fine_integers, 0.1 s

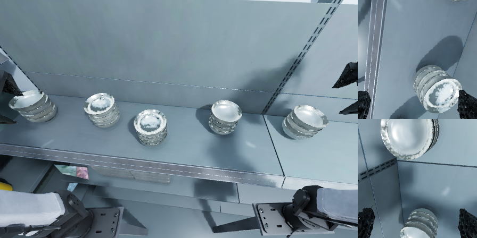R 240 -409 277, 34 -6 -94, -92 17 -34, 80. L 241 473 247, 36 6 -93, 93 9 36, 80. Camera -35 44 527, 64 -3 -77, -3 -100 2
23956,-40871,27713,-18473,22210,-3913,7963,24128,47288,24670,19368,21314,4186,7962

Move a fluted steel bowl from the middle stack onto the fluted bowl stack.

23973,-40884,27742,-18478,22200,-3935,7962,24542,47471,24166,19346,21237,3824,7955
